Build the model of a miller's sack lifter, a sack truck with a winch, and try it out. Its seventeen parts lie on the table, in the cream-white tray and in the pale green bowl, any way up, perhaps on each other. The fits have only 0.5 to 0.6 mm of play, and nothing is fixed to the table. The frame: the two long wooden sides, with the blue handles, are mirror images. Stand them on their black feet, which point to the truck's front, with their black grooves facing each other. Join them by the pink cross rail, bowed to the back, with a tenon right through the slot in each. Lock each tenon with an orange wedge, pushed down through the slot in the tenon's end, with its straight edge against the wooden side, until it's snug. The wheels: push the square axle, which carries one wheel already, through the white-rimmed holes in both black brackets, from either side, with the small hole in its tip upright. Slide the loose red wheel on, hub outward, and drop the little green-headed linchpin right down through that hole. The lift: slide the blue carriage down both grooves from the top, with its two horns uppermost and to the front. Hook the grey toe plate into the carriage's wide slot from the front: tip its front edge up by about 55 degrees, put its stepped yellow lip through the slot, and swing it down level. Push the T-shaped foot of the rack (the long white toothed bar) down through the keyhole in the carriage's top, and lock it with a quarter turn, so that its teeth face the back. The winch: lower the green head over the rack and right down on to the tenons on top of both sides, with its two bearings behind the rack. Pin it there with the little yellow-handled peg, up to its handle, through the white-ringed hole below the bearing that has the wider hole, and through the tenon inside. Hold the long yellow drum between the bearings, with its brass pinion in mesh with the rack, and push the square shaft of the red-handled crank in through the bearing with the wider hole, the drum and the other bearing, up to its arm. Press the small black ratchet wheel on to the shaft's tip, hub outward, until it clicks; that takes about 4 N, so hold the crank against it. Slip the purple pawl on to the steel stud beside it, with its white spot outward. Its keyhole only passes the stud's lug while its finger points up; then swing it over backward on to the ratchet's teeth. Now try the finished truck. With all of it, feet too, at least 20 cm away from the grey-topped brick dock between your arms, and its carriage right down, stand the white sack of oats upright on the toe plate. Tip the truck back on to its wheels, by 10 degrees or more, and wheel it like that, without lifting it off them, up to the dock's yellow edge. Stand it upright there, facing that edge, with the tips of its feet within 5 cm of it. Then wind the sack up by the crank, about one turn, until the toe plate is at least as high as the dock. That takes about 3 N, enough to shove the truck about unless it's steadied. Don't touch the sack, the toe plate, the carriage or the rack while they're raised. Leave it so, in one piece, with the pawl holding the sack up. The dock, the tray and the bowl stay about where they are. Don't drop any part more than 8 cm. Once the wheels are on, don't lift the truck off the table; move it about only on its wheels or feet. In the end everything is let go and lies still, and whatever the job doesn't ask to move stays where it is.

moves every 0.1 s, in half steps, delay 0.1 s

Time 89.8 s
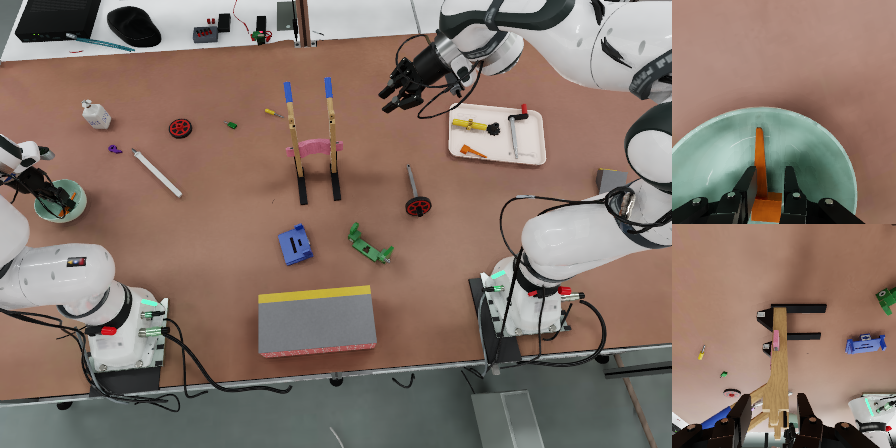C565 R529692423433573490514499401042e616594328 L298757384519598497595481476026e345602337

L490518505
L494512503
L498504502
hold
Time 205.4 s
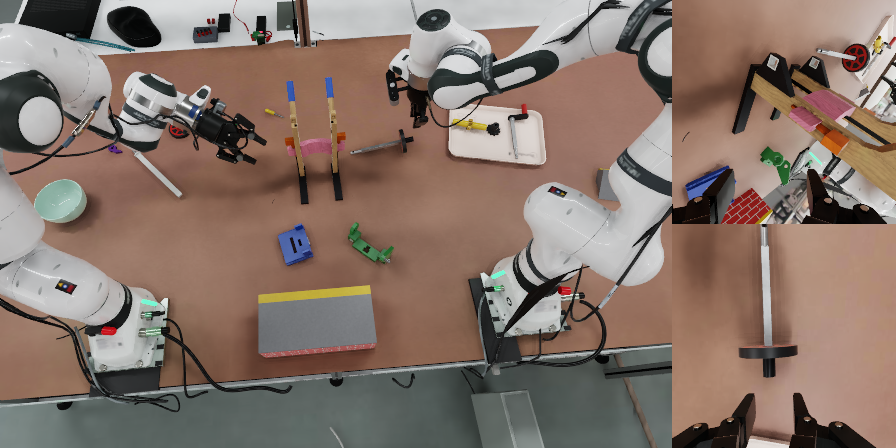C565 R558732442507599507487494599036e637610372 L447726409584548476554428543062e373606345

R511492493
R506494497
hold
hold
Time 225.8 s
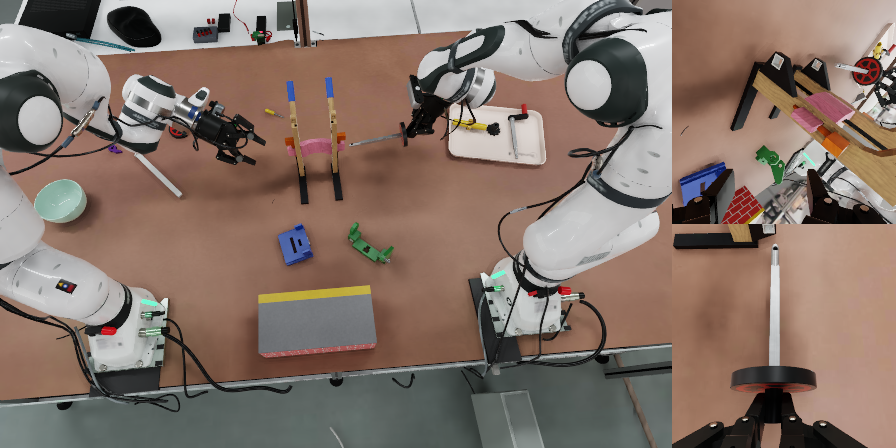C565 R555744438462593496487499599017e609603361 L447726408586546477550431552062e373606346

R475558486502500526490 L519526514457466492500
R467548491505502516490 L519530516455466490500
R458538498505502510490 L520532518455466490500
R463524505506502505490 L518532518455464490500
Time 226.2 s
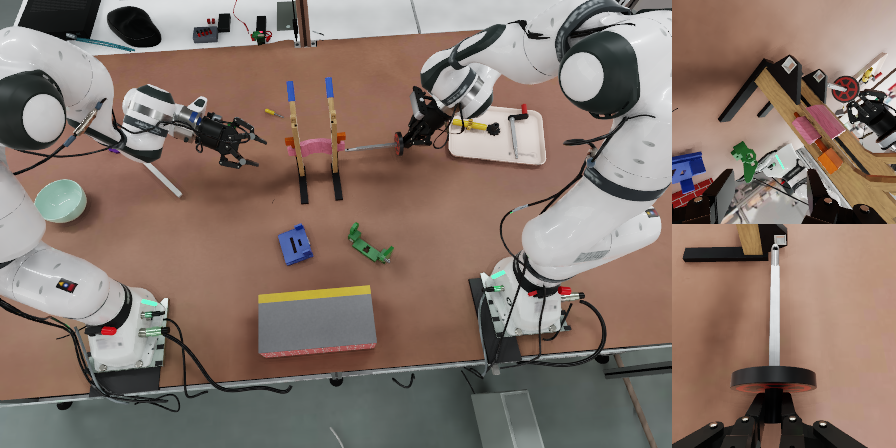C565 R551751434451587494487499599017e610606366 L448728409591539483538443573062e373607347

R475514508506502505490 L518532518455464492500
R489510511506502503490 L518530518455464492500
R495508510506504503490 L518528518455466492500
R497510510506502503490 L518526518455466490500
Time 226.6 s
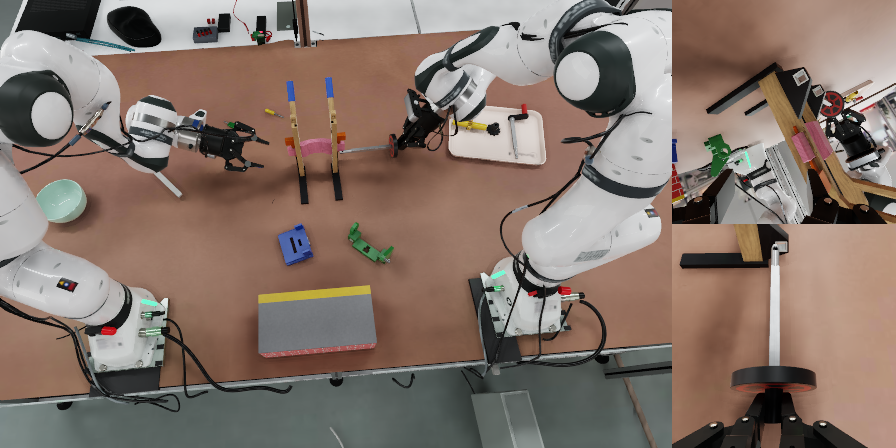C565 R548752434450587494487499599017e609607368 L450731410594533492522460589062e374609350

R497510508506502503490 L518528518455464490500
R499510506 L521528516455464490500
R500508504 L521528514455464492500
R502504502 L521526514457466492500
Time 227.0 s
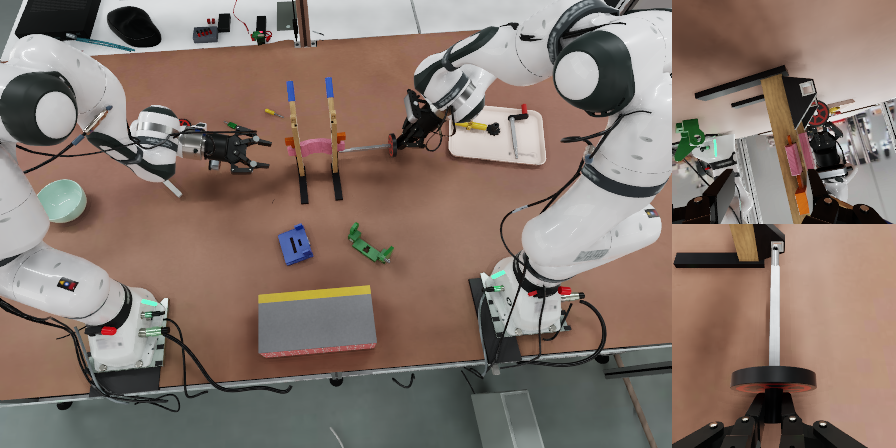C565 R547753435450586496487497599017e609607369 L453733411596528502504480598062e374611351

L519526514458468494500
L531530515472478498500
L545532516482486500500
L539530516490492501500
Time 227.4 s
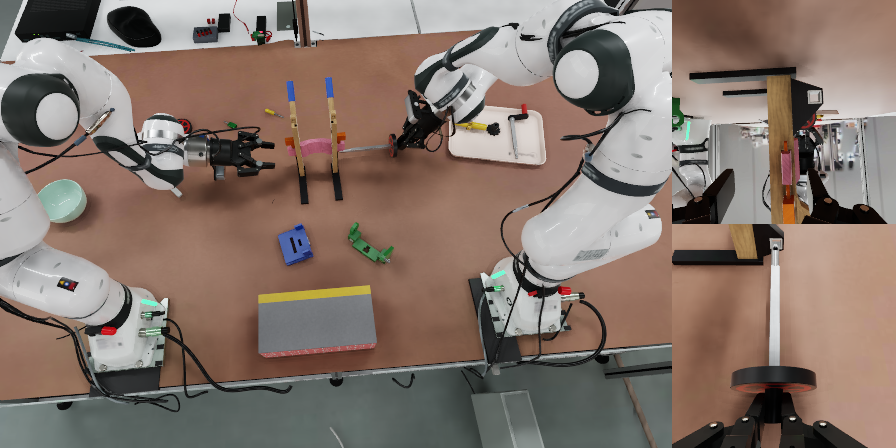C565 R548754435450586497488496599017e609608369 L456734412596525510491497600062e375611352

L531528517494496501500
L530530521
L536532523
L546534524
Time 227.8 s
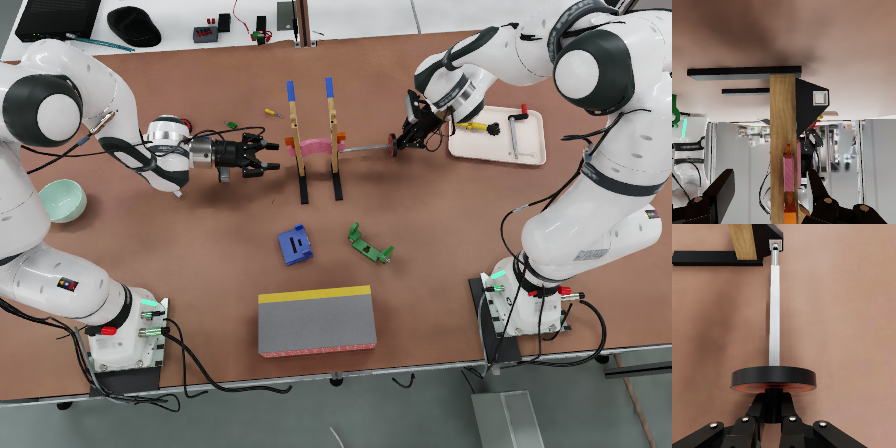C565 R548754435449586497487496599017e609608369 L459734412596525510490499599062e376612352

L552536523
L554536521
L554538521
L552538523
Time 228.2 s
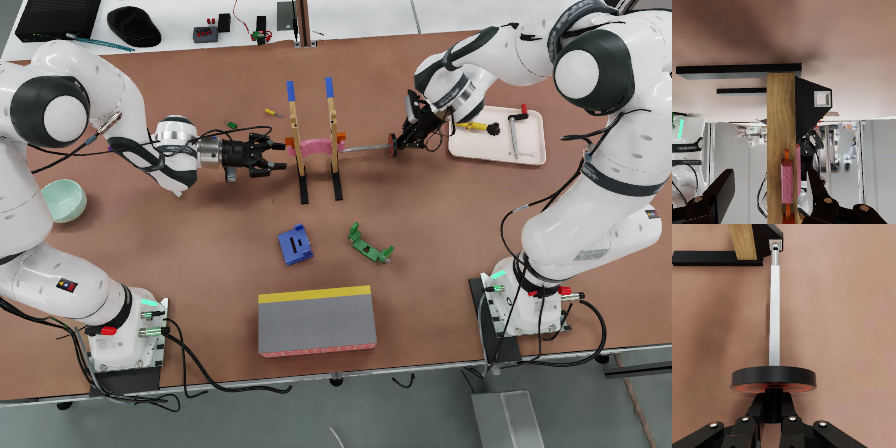C565 R548754435449586497487496599017e609608369 L464735412596525510490499599062e378613353

L552538523
L540534522
L530532519
L522528518
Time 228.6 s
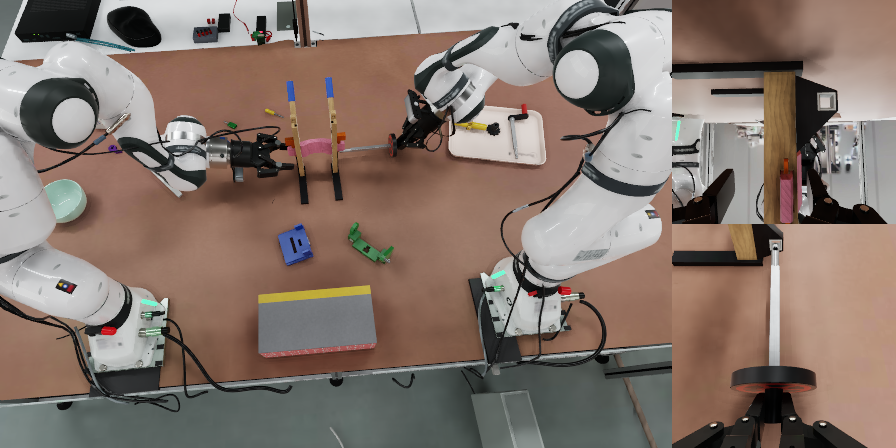C565 R548754435449586497487496599017e609608369 L469737413596525510490499599062e380615355

L516526518
L516526518
L517526516
L515524513
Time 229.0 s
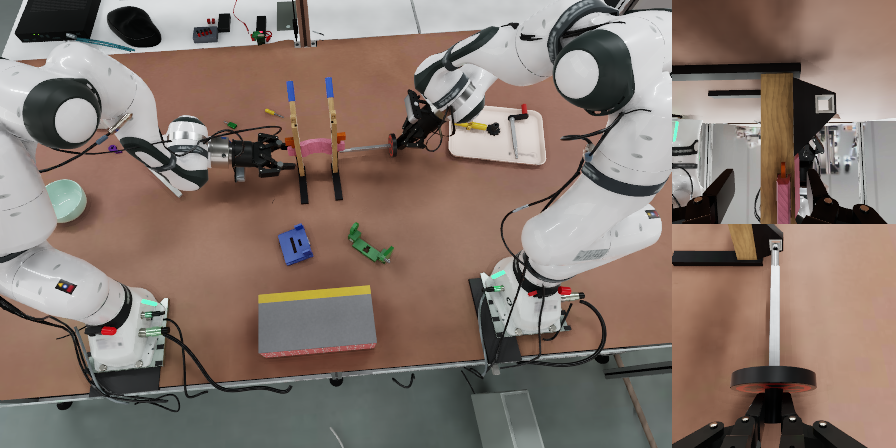C565 R548754435449586497487496599017e609608369 L469738414596525511489500599062e381616356

L511518509
L505510507
L500502504
L496496502
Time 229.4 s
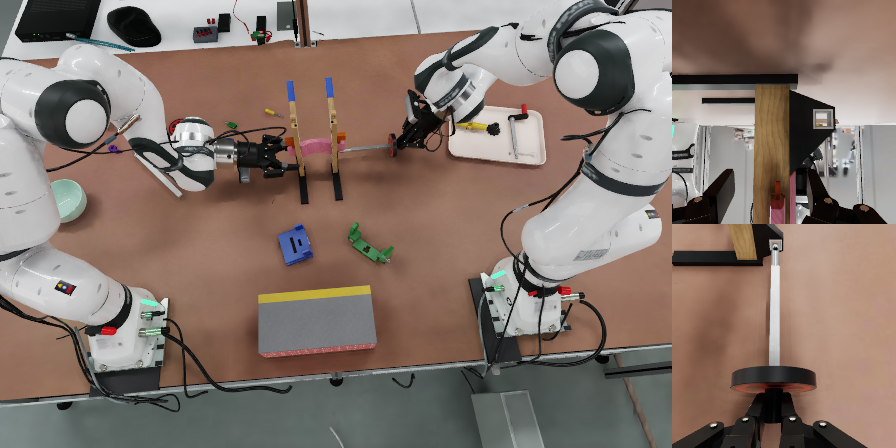C565 R548754435449586497487496599017e609608369 L472741415596526511489501599062e383618357

L494494499
L494494497
L496494498
L498494496
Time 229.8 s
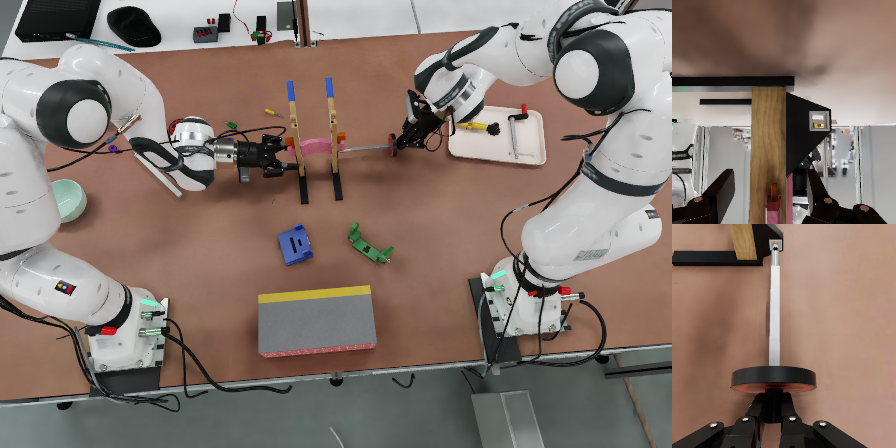C565 R548754435449586497487496599017e609608369 L471741416596526511488501599062e383618358

L498494496
L498494496
L498494496
L498494496
L498494496
L496494496
L496496496
L496498496
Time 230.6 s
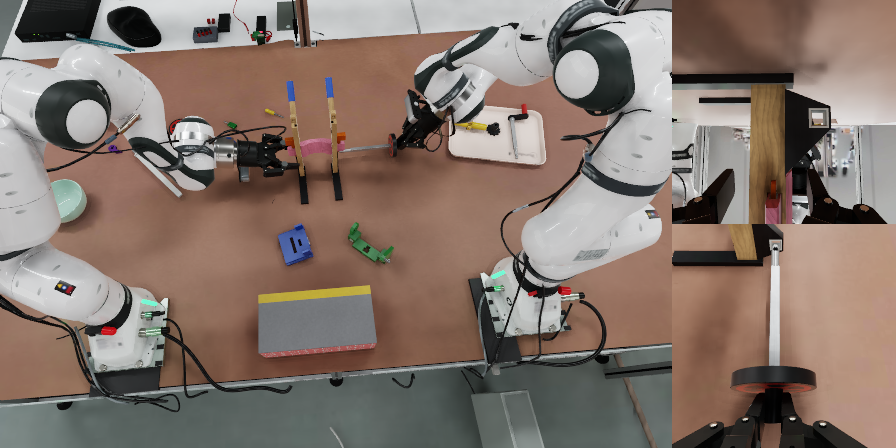C565 R548754435449586497487496599017e609608369 L471741416596526511488500599062e383618357

L498500496
hold
hold
hold
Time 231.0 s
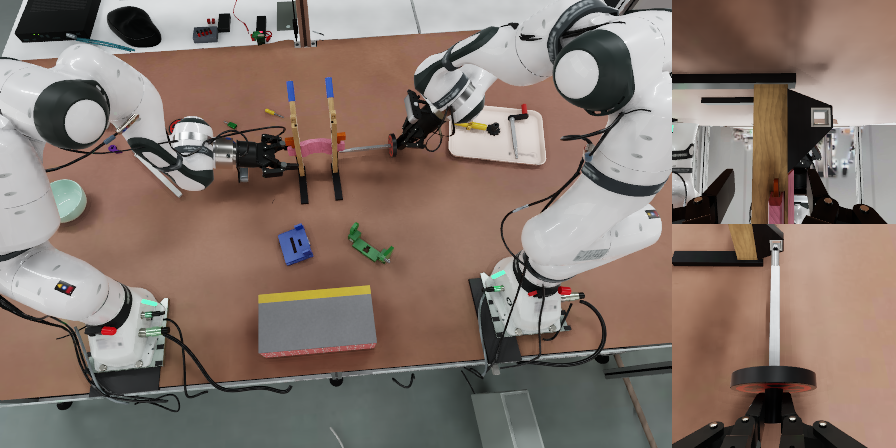C565 R547754435449586497487496599017e609608369 L471740415596526511488501599062e383618357

L500500500500500500460
L500500500500500500460
L500500500500500500460
L500500500500500500460
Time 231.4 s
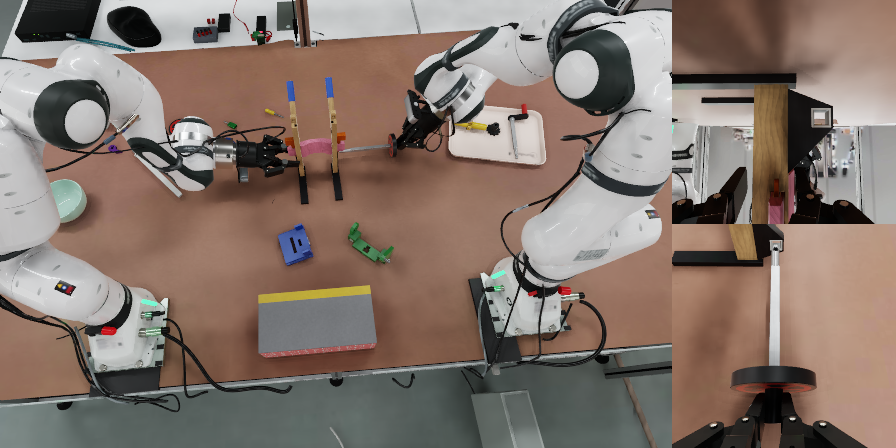C565 R547754435449586497487496599017e609608369 L471740415596526511488500599037e383618357

L500502498500500500469
L500504498500500500469
L500504498500500500469
L500504498
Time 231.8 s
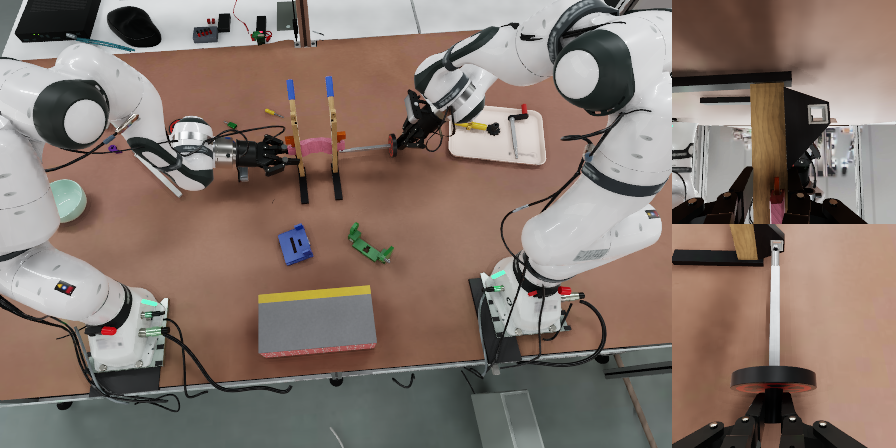C565 R548753435449586497487496599017e609607369 L471740415596526511488500599031e383617357

L500504498
L500504498
L500504498
L500504498
L500504498
L500504498
L500504498
L500504498
L500504498
L500504498
L500506498
L500506498
L500506498
L500506498
L500506498
L500506498
L500506498
L500506498
L500506498
R494502503498500500490 L500506498
R490504505496498500490 L500506498
R490504505 L500506498
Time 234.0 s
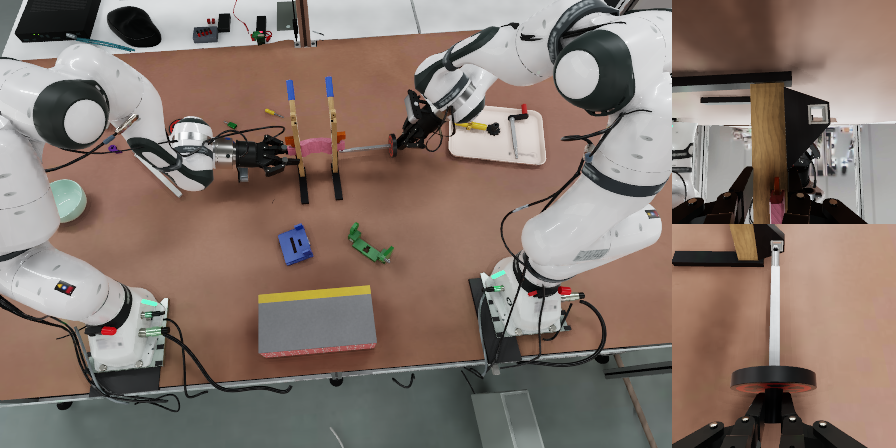C565 R547753435449586497488497599017e609607369 L471740415596526512488500599031e383617357

R491504507 L500506498
R495504510 L500506498
R497504510 L500506498
R499506510 L500506498
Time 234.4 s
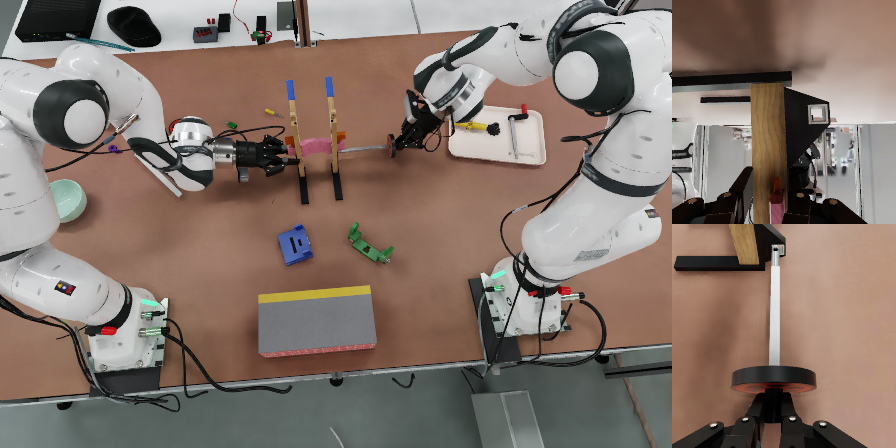C565 R546753434449586496488498599017e609607369 L471740415596526512488500599031e383617357

R499508508 L500506498
R499510506 L500506498
R498510502 L500506498
R498510502 L500506498
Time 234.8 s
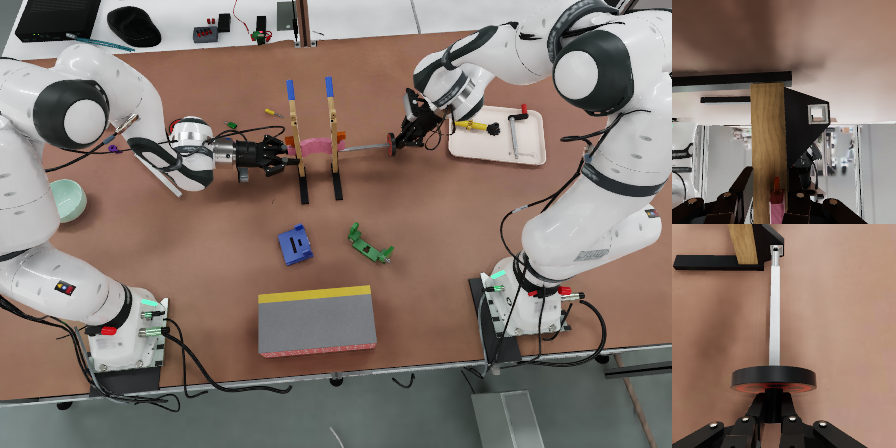C565 R546753435450586495487498599017e609608369 L471740415596526512488500599031e383617357

R498508502 L500506498
R500504502 L500506498
L500506498
L500506498
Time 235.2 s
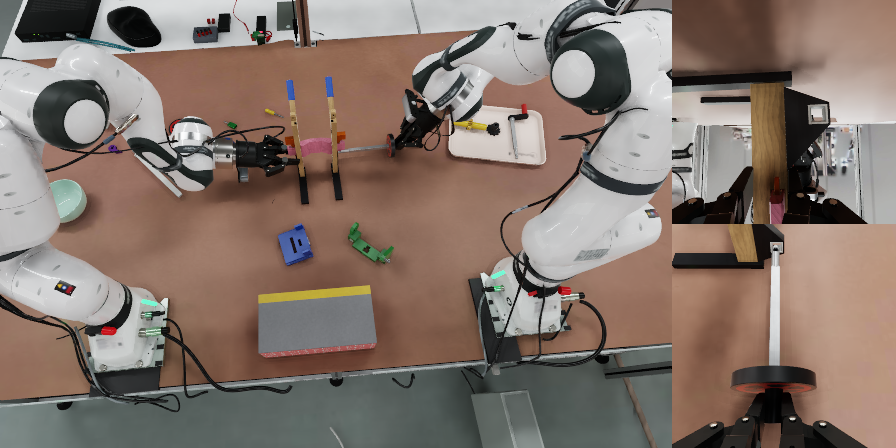C565 R546754435450586495487498599017e608608370 L471740415596526512488500599031e383617357

L500506498
R500498500 L500506498
R498498500 L500506498
R496498500 L500506498
R494498499 L500506498
R492498499 L500506498
R490498497 L500506498
R490498497 L500506498
R488500497 L500506500
R490500497 L500506500
R492500499 L500506500
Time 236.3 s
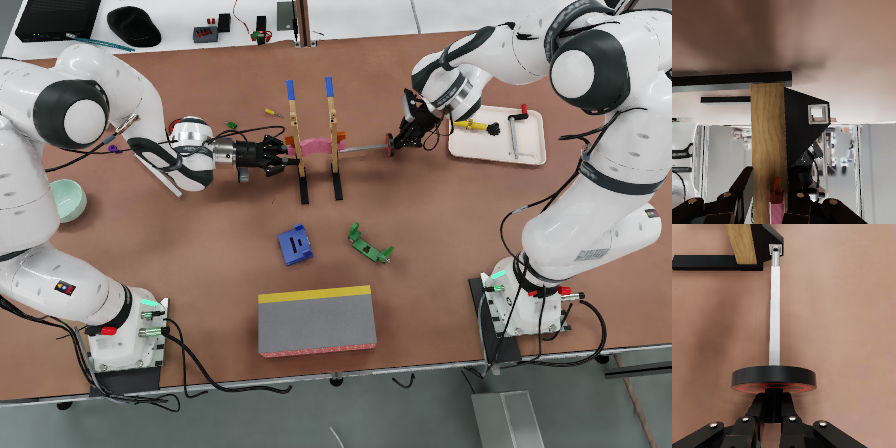C565 R545754436449586495486498599017e608608370 L471740415596526512488500599031e383617357

R492500499 L500506500
R494500499 L500506500
R494500499 L500506500
R496500500 L500506500
L500506500
L500506500
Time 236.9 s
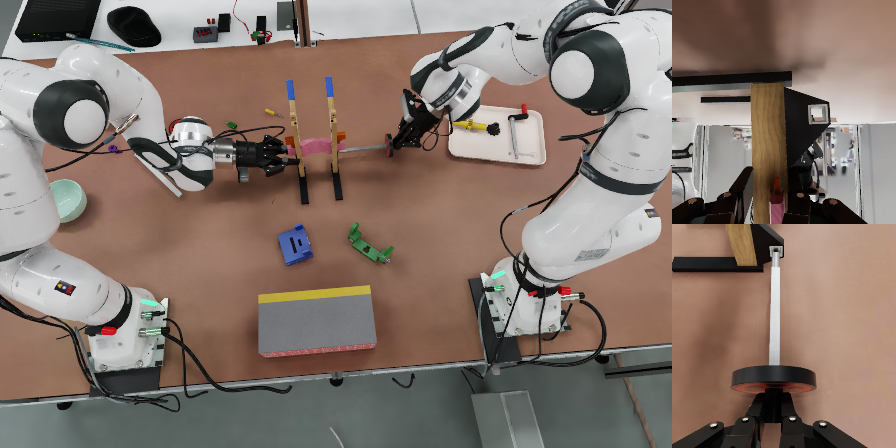C565 R545754435450586495486498599017e608608370 L471740415596526512488500599031e383617357

L500506500
L500506500
L500506500
L500506500
R496502500 L500506500
R490502499 L500506500
R484502499 L500506500
R480502498 L500506500
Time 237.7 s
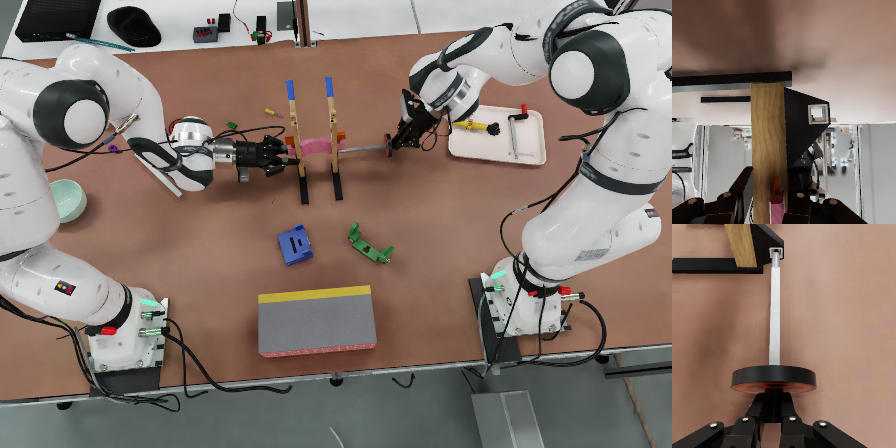C565 R544754435450586495487498599017e608608370 L471740415596526512488500599031e383617357

R478502498 L500506500
R482502498 L500506500
R482502498 L500506500
R482502498 L500506500
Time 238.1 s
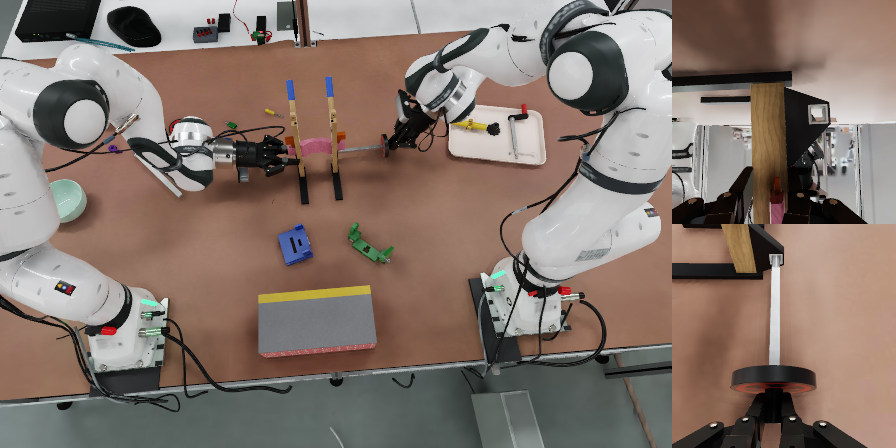C565 R541754435450586495487498599017e607609370 L471740415596526512488500599031e383617357

R480502498 L500506500
R484502499 L500506500
R482502498 L500506500
R482502498 L500506500
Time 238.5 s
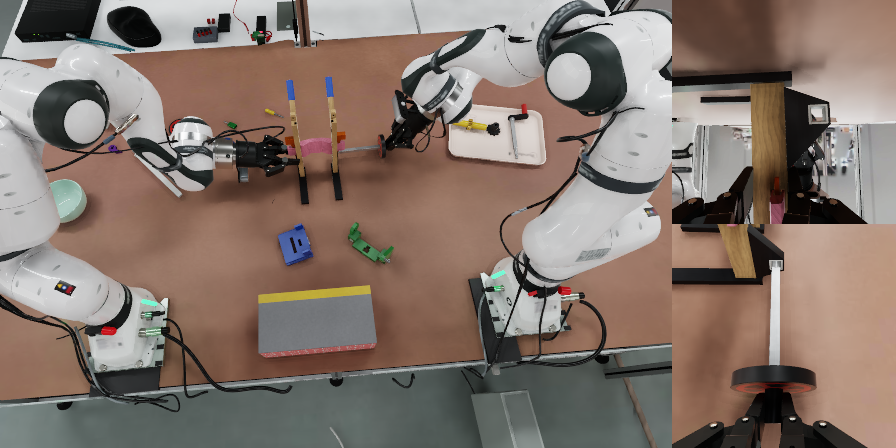C565 R539754435450586495486498599017e606609371 L471740415596526512488500599031e383617357

R480502498 L500506500
R484502499 L500506500
R482502498 L500506500
R482502498 L500506500
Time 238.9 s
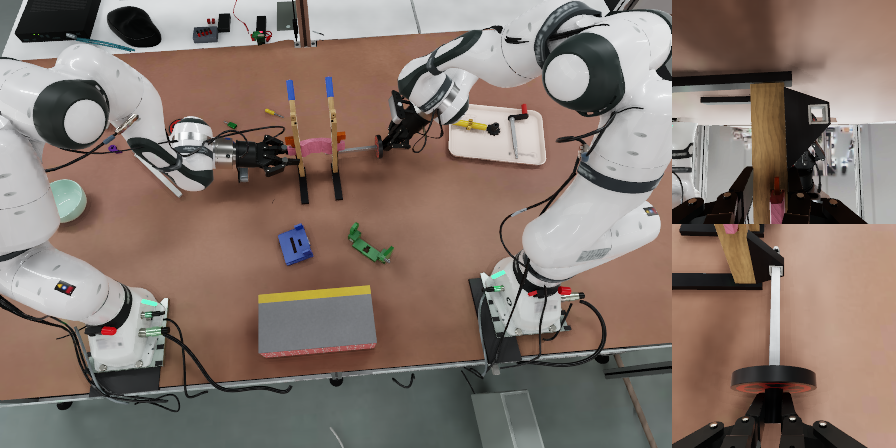C565 R536754434450586495487498599017e605610371 L471740415596526512488500599031e383617357

R478502498 L500506500
R480502498 L500506500
R476502498 L500506500
R474502498 L500506500
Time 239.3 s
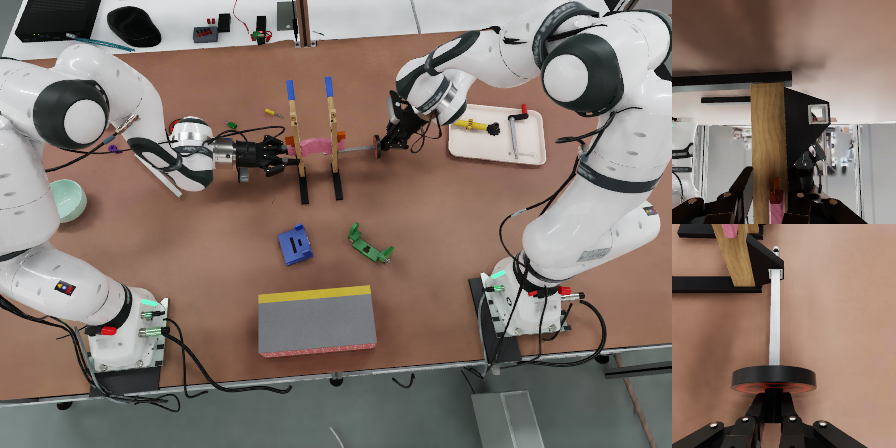C565 R535754434450586495487498599017e605610371 L471740415596526512488500599031e383617357

R470502495 L500506500
R472502496 L500506500
R472500496 L500506500
R470500495 L500506500
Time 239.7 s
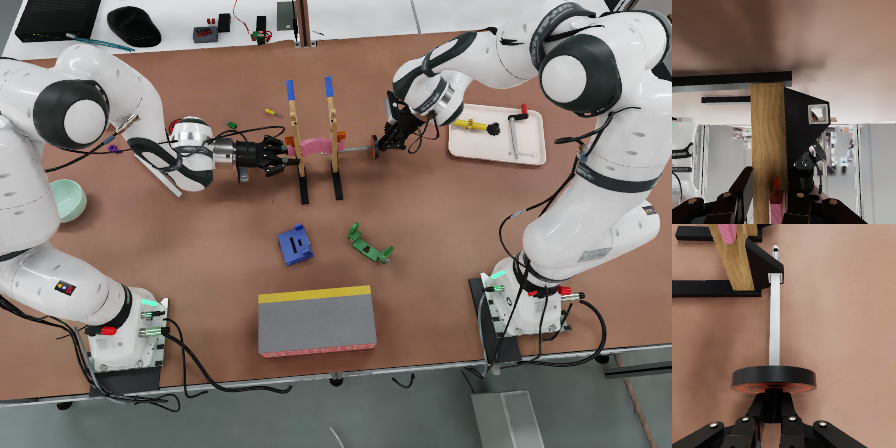C565 R533754434450586495487498599017e604610371 L471740415596526512488500599031e383617357

R470500497 L500506500
R474500498 L500506500
R474502498 L500506500
R474502498 L500506500
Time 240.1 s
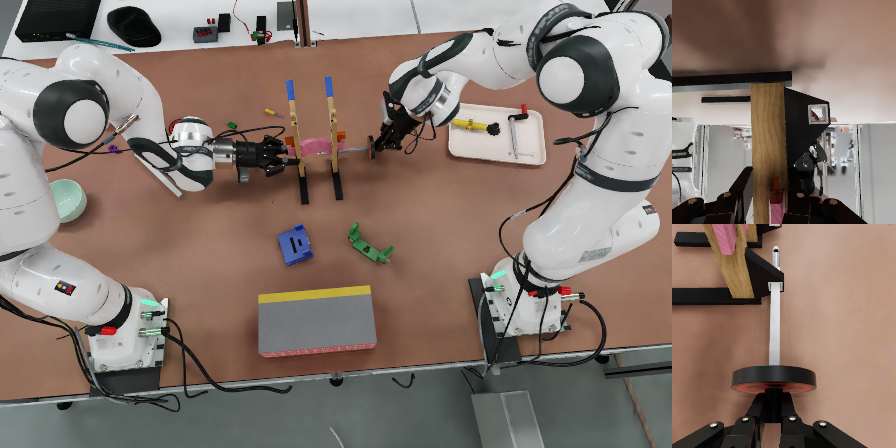C565 R530754434450586495487498599017e603611371 L471740415596526512488500599031e383617357

R474502498 L500506500
R478502498 L500506500
R480502498 L500506500
R480502498 L500506500
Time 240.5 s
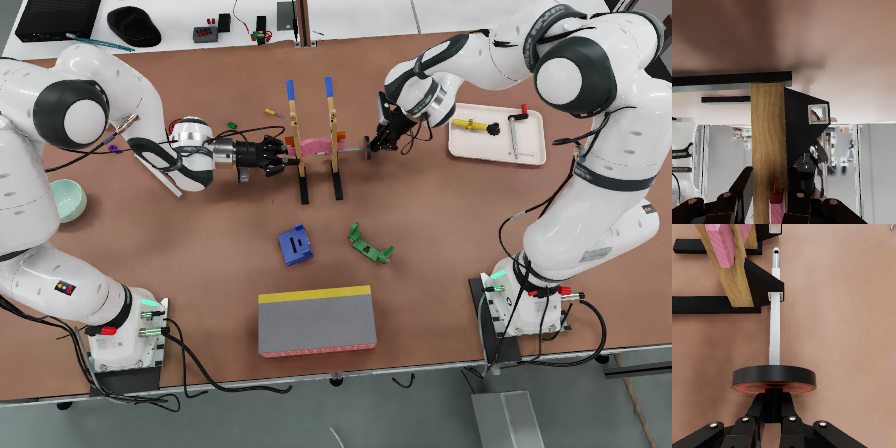C565 R527753433449586495487498599017e602611372 L471740415596526512488500599031e383617357

R480502498 L500506500
R484504499 L500506500
R482504498 L500506500
R482504498 L500506500
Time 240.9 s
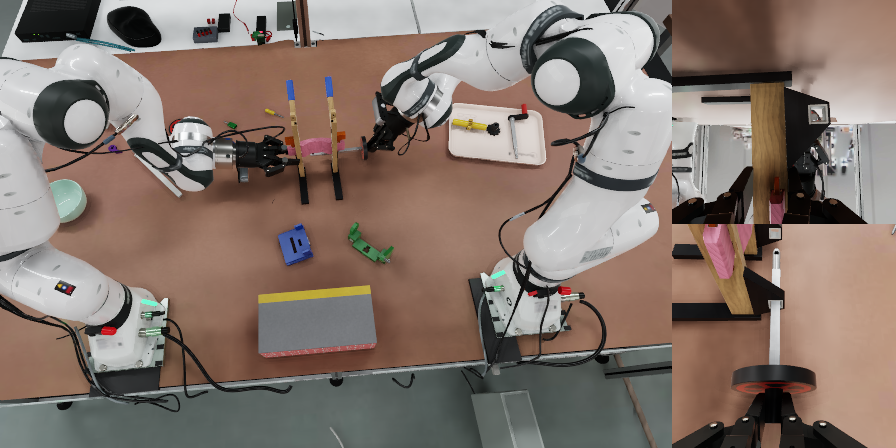C565 R525753433449586495487498599017e601612372 L471740415596526512488500599031e383617357

R480504498 L500506500
R484504501 L500506500
R484504501 L500506500
R484504499 L500506500
